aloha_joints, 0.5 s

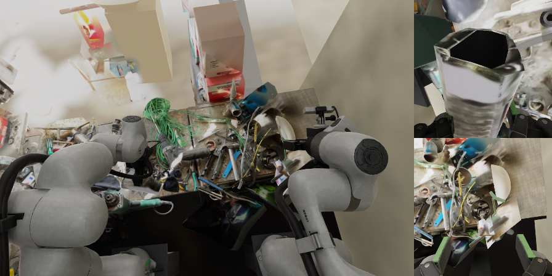R joints -3 -62 -7 -160 -3 126 -5, 350 -359 400, 47 0 -88, 0 -100 0, 86. L joints -1 11 -8 -139 4 121 -89, 346 258 74, -48 10 -87, 86 -16 -49, 60. Camera 63 -32 1155, 40 -2 -92, -8 -100 -2
[-0.012, 0.192, -0.138, -2.434, 0.065, 2.109, -1.549, 0.70, -0.057, -1.082, -0.114, -2.794, -0.052, 2.197, -0.080, 1.00]

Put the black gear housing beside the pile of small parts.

[-0.014, 0.232, -0.134, -2.430, 0.073, 2.144, -1.555, 0.23, -0.057, -1.082, -0.114, -2.794, -0.052, 2.197, -0.080, 1.00]
